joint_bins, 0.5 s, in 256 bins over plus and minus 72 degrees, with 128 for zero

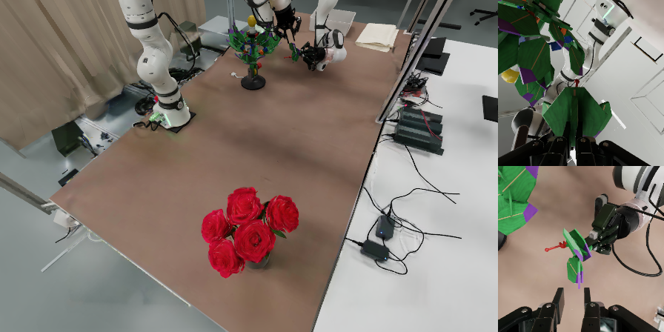R joints 27 1 20 -119 6 143 -77, 430 -41 329, 22 34 -92, 82 44 36, 27. L joints 2 59 -30 -90 -70 87 -80, 452 51 222, -52 -81 28, 56 -57 -60, 7. Camera 859 -1159 866, -32 51 -80, 86 50 -3

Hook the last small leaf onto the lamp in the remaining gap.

128 128 128 128 128 128 128 78 128 128 128 128 128 128 128 1
